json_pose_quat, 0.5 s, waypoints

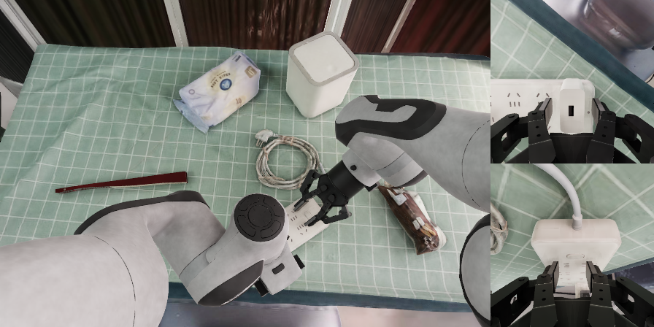R 420 -151 50, -41 62 -67, -83 -55 0, 34. L 314 -40 65, 0 0 -100, -56 83 0, 49. Camera 182 -33 863, 41 3 -91, 2 -100 -2
{"right": {"position": [0.420, -0.151, 0.050], "rotation": [0.192, -0.805, 0.433, 0.356], "gripper": 0.034}, "left": {"position": [0.314, -0.040, 0.065], "rotation": [0.000, -0.292, 0.956, -0.001], "gripper": 0.049}}

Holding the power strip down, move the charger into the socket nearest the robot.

{"right": {"position": [0.420, -0.154, 0.064], "rotation": [0.190, -0.807, 0.433, 0.354]}, "left": {"position": [0.314, -0.040, 0.085], "gripper": 0.055}}
